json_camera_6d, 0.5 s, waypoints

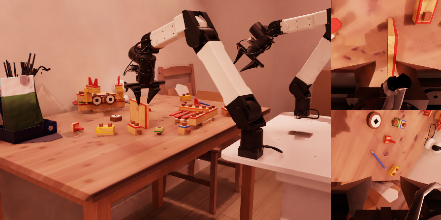R 350 -209 1532, -62 63 47, -76 -63 -15, 47. L -87 -34 1278, -13 86 49, -88 12 -45, 40. Camera 334, 0 -98 -21
{"right": {"position": [0.350, -0.209, 1.532], "rotation": [-0.204, 0.451, -0.869, -0.758, -0.634, -0.152], "gripper": 0.047}, "left": {"position": [-0.087, -0.034, 1.278], "rotation": [0.450, 0.491, -0.746, -0.884, 0.123, -0.451], "gripper": 0.040}}

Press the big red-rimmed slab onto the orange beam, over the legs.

{"right": {"position": [0.350, -0.209, 1.532], "rotation": [-0.204, 0.451, -0.869, -0.758, -0.634, -0.152], "gripper": 0.048}, "left": {"position": [-0.098, -0.026, 1.285], "rotation": [0.441, 0.507, -0.740, -0.883, 0.101, -0.458], "gripper": 0.040}}
